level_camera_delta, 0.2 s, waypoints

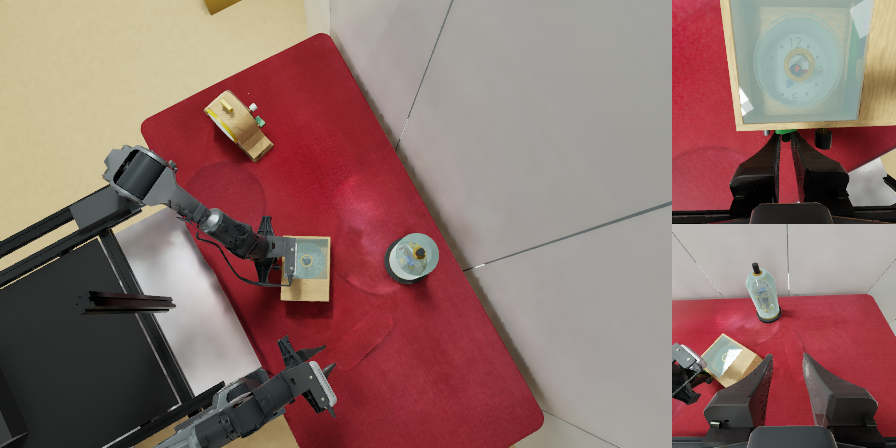R -23 1139 -103, 64 66 39, 50 3 -86, 36. L -159 1344 140, 21 98 -4, -2 -3 -100, 12. Camera 1397, 0 99 16, 100 0 0

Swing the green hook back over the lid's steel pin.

R500499501500500500501 L500500499500500500488
